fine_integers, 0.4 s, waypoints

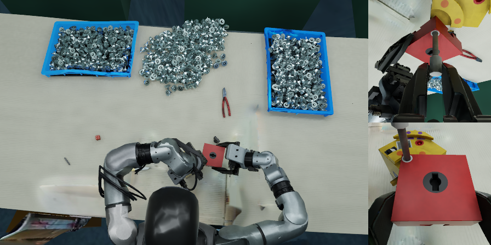R 270 -112 111, 12 86 -50, 99 -14 -1, 72. L 247 -61 174, 29 -38 -88, 78 63 -1, 13. Camera 42 -8 1158, 31 1 -95, 7 -100 1
26987,-11194,11124,-17172,-14761,-9828,7221,24691,-6142,17422,11494,24174,-3122,1270

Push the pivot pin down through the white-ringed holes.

26978,-11193,11124,-17175,-14760,-9831,3108,24644,-6198,16365,11566,24138,-3075,0
